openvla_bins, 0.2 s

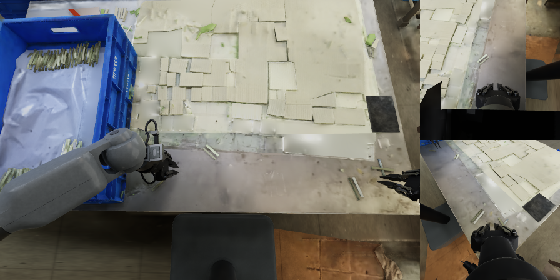R 554 128 782, -32 1 95, 60 -78 21, 18. L -112 101 820, 33 25 91, 9 95 -30, 18. Camera 848, -5 -28 -96

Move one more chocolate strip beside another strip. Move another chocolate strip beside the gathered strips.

138 123 130 127 124 108 52 116 137 127 126 116 103 53
